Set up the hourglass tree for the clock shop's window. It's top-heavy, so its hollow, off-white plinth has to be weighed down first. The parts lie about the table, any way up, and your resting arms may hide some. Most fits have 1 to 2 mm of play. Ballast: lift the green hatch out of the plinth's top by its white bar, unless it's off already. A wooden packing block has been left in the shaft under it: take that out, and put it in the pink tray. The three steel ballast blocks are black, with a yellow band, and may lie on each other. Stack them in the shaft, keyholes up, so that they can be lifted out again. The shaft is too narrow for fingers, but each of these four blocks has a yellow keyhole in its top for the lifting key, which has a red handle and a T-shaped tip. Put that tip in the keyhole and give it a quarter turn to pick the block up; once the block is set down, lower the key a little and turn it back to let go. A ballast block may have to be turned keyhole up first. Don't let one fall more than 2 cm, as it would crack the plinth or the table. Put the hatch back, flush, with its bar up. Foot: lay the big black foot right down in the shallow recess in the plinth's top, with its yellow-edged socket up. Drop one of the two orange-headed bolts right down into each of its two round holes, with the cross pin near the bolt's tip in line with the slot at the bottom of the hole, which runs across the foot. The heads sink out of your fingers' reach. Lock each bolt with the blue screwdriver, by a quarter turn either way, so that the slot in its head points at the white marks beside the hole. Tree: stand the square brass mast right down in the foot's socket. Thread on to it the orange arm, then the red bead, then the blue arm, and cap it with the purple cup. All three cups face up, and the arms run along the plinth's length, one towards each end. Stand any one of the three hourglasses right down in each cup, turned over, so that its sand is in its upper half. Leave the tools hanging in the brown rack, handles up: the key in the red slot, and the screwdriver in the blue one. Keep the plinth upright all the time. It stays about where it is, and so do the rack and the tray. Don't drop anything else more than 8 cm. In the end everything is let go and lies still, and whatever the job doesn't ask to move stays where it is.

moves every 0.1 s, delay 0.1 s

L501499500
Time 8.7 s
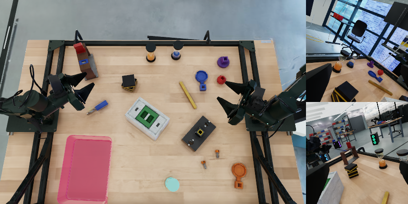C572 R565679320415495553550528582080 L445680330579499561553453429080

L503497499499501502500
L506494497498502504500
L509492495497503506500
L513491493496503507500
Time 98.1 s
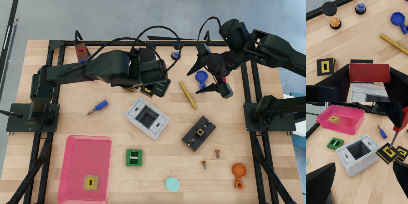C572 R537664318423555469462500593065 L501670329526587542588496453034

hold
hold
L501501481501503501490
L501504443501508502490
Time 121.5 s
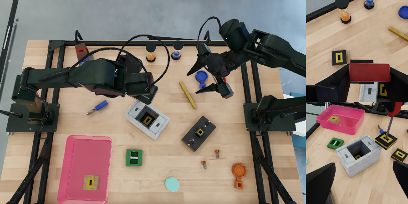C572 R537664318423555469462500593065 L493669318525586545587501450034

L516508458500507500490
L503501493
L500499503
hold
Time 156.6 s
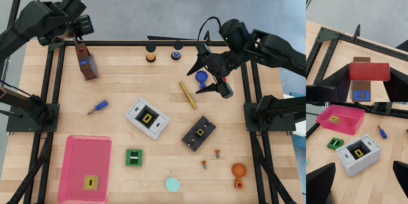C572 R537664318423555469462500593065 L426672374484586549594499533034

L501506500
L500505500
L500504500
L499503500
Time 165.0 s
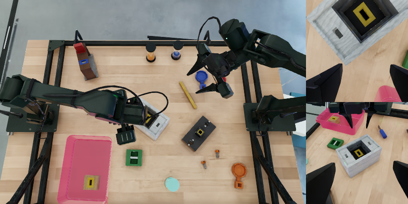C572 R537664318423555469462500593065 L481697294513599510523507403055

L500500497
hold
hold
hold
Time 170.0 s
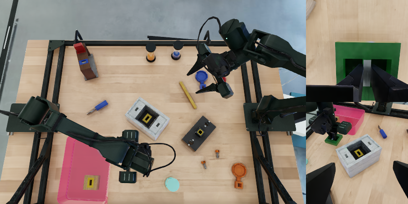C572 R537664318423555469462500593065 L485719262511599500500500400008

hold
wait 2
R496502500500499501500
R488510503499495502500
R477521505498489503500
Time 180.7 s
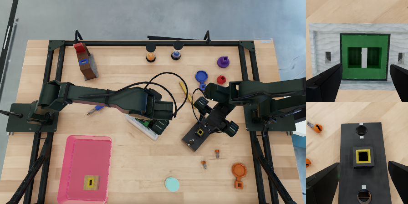C572 R557716291457578455426498567054 L499700300508599512581501442055

R495510494
R495510495
R495511495
R496508496
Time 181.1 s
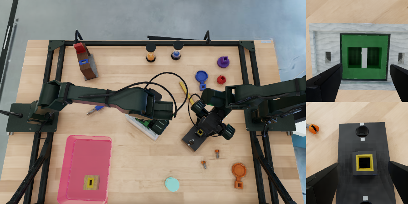C572 R555720289458578455426499567054 L499700300508599512581501442055

R497506497
R498505497
R498505497
R499503499
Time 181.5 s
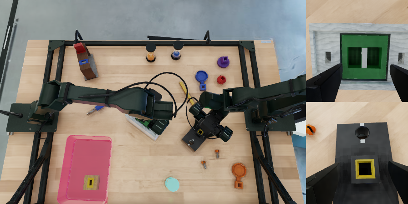C572 R553723287458579455426499567054 L499700300508599512581501442055

hold
R501501500500500500460
R501501500500500500460
R501501500500500500460
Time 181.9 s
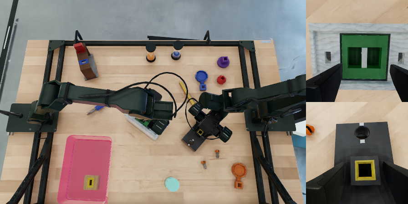C572 R553723287457579455426499567035 L499700300508599512581501442055

R500500500500500500473
R500500500500500500472
R500500500500500500472
R501496500
R500490500
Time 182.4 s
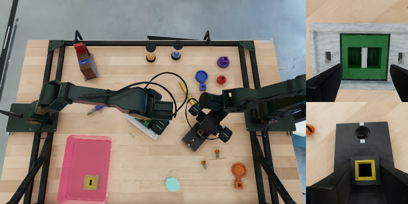C572 R553723287457579455426499567028 L499700300508599512581501442055

R499487500
R499486499
R500486499
R499486500
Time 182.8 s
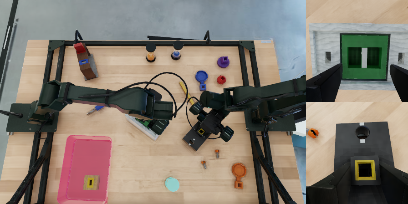C572 R553719287458579455426499567028 L499700300508599512581501442055

R499486500
R499486500
R500491500
R500497500
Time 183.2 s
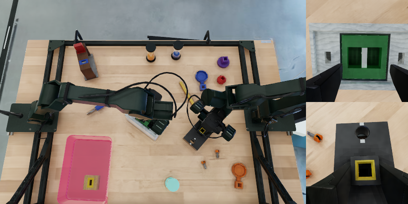C572 R553715287458579455426499567028 L499700300508599512581501442055

hold
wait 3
L500498500500501499500
L498493500500505497500
L495484500499511493500
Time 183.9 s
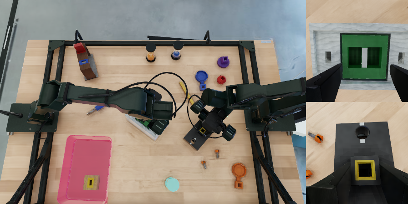C572 R554714287458579455426499567028 L498699300509599512581500441055

L492479500500516490500
L489475500501520487500
L485472500503523485500
L481471500505525483500
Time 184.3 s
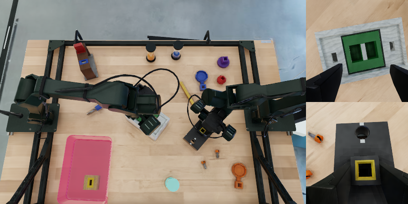C572 R554714287458579455426499567028 L494690300526596509564489424055

L478474500507526482500
L476476500509525481500
L475480501510524481500
L476485500511522483500
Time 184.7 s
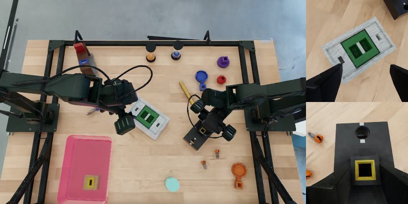C572 R553714287458579455426499567028 L486681300548588504535485407055

L477489500512519484500
L481492500511515486500
L486495500508511489500
L491497499505507494500
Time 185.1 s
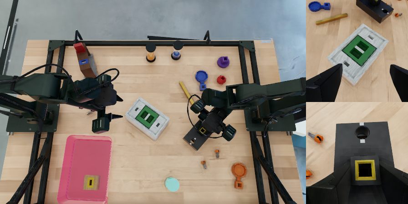C572 R553714287458579455426499567028 L476676300568573500504496400055

L496499499502503498500
hold
hold
hold
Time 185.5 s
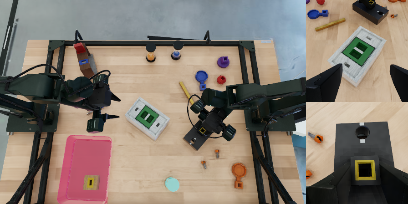C572 R553714287458579455426499567028 L475675300571570498499499400055

hold
R497494502501503500490
R490481506501510500490
R484466511500518499490
R483456514500523500490
R487456514499522501490
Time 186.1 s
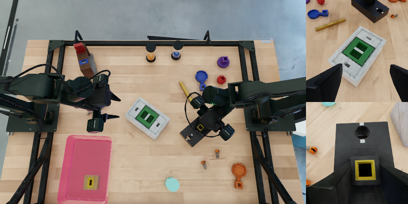C572 R549705290451579463438498579028 L475675300571570498499499400055

R493469510499515501490
R497486504499507501490
R500498501
hold
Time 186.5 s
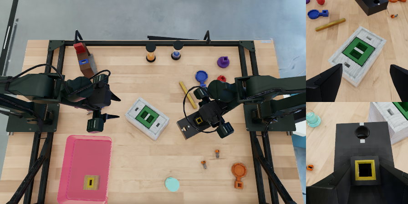C572 R546695293445578472453499588028 L475675300571570499499499400055

hold
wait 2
R498499501500501499490
R493498503500504498490
R486497505500509497490
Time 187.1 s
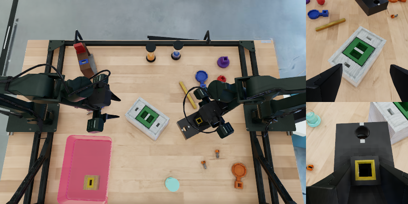C572 R546694293445579473454499589028 L475675300571570499499499400055

R480496508500514496490
R475495510500518495490
R469494511501521495490
R465496511501523496490
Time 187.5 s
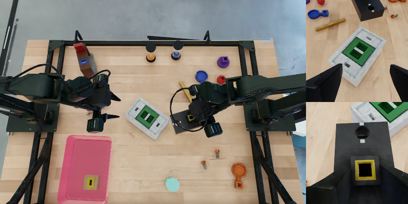C572 R537693296445582484473501596028 L475675300571570499499499400055

R462496511501525497490
R460498510501527498490
R459499509501528500490
R460501509502527502490
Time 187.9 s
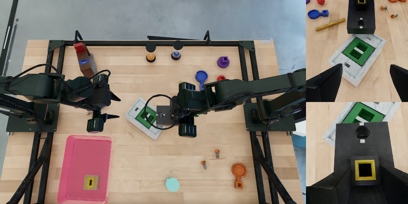C572 R521692300447585505508500600028 L475675300571570499499499400055

R461501506502526503490
R464502504502524504490
R468503503502522505490
R473504502502519506490
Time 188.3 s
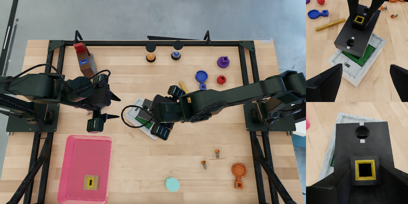C572 R506693302449582525542498591028 L475675300571570499499499400055

R478503501501515506490
R483502500501511504490
R490501500501506503490
R496500500
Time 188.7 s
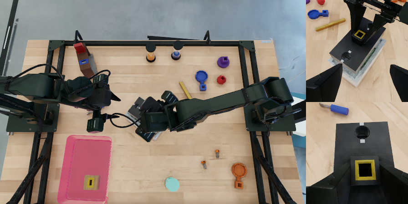C572 R498695302449578536558500581028 L475675300571570499499499400055

hold
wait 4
R500502501
R500503500
R500504500
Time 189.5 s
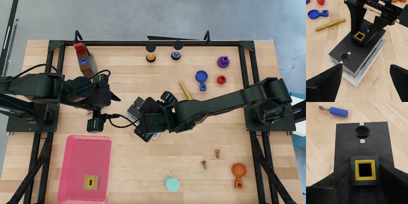C572 R497696302449577537559500581028 L475675300571570499499499400055

R500503500
R501504500
R500504499
R500504500
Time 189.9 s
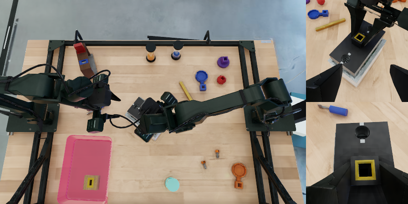C572 R497697302449577537559500581028 L475675300571570499499499400055

hold
R500502500
R501503500
R501503500
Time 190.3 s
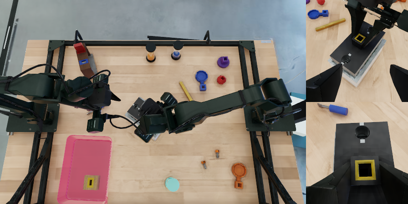C572 R497698302449577537559500581028 L475675300571570499499499400055

R500503500
R500503500
R500503500
R500503500
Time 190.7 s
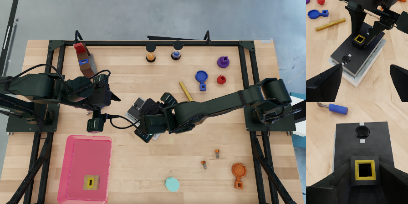C572 R497698302449577537559500581028 L475675300571570499499499400055

R500503500
R500503500
hold
hold
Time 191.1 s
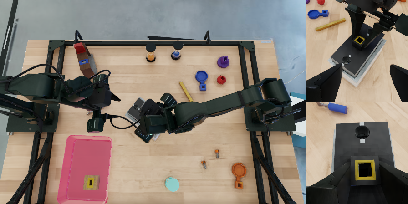C572 R497699302449577537559500581028 L475675300571570499499499400055

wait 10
R500500500500500500514
R500501501500500500512
R500500500500500500510
hold
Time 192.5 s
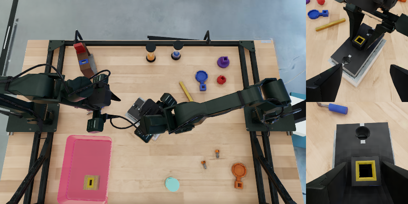C572 R497699302449577538559500581039 L475675300571570499499499400055

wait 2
R503497498
R506495497
R506492496
R506493496
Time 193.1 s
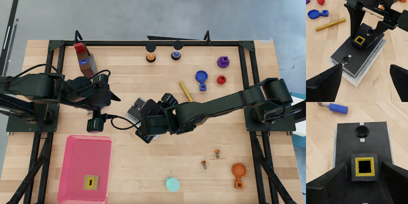C572 R498698301449577537559500581039 L475675300571570499499499400055

R507491495500500500516
R507490495500500500516
R507490495500500500510
R507489495
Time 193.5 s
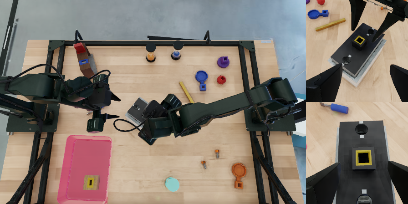C572 R501694299449577537559500581054 L475675300571570499499499400055

R504493497
R501497498
hold
hold
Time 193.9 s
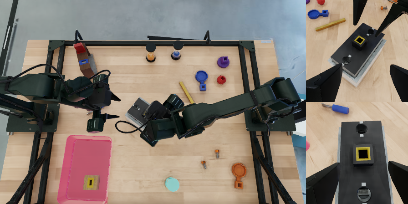C572 R502692298449577537559500581054 L475675300571570499499499400055

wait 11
R501501499499501500500
R505504496496502500500
R511507492493503499500
R518511487489504499500
R524514483486506499500
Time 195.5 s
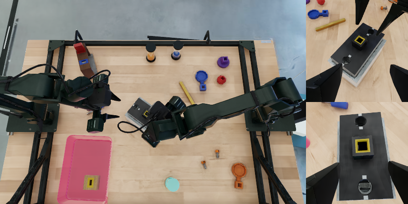C572 R504693297450579535561503579054 L475675300571570499499499400055

R530517480484509498500
R534518478482510497500
R539519477481512496500
R544521477480513494500
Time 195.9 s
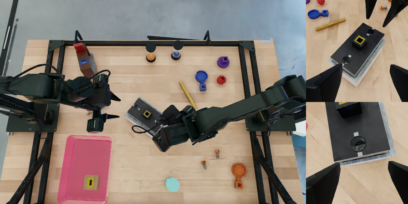C572 R517700288457587521571519567054 L475675300571570499499499400055

R547521478480515492500
R550522479480516490500
R551521481481517489500
R552520483482518488500
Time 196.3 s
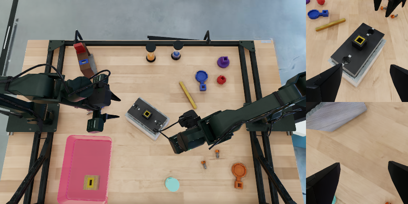C572 R536708280470595505586525544054 L475675300571570499499499400055

R552519485484518488500
R549517488487517488500
R546516490489516487500
R542514492490515488500
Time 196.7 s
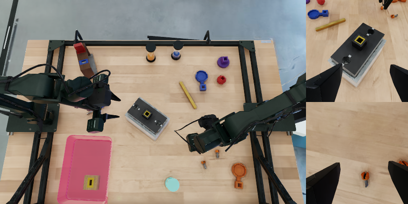C572 R556715275485599491597516517054 L475675300571570499499499400055

R537511494492513489500
R530509496494511490500
R521507497496508493500
R513504498497504496500
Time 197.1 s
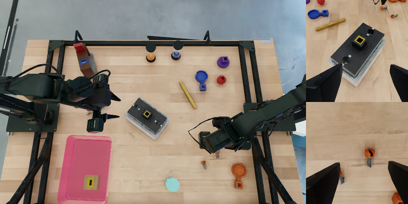C572 R570719273497598483600503499054 L475675300571570499499499400055

R505501499
hold
hold
hold
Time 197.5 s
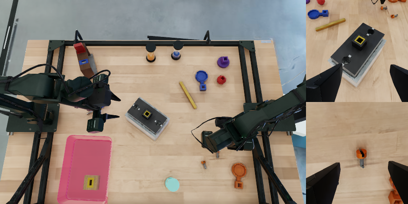C572 R572720273499598481600500496054 L475675300571570499499499400055

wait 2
R500504499500500500488
R500509498500500499488
R500513498500500498493
R499513498499499498500
